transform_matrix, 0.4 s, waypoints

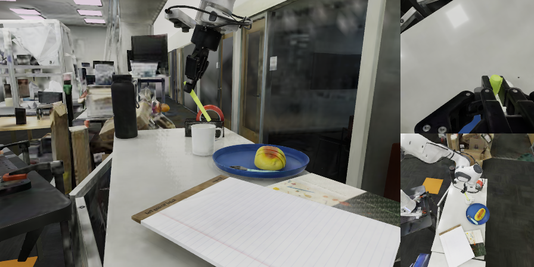R 560 -112 193, -21 27 -94, 87 49 -5, 15. Camera 34 -698 238, 68 70 -22, 72 -70 0
matrix: -0.448 0.869 -0.210 0.560 0.828 0.491 0.269 -0.112 0.337 -0.053 -0.940 0.193; gripper: 0.015

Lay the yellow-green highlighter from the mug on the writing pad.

matrix: -0.105 0.984 -0.144 0.500 0.994 0.102 -0.025 -0.233 -0.010 -0.146 -0.989 0.161; gripper: 0.000
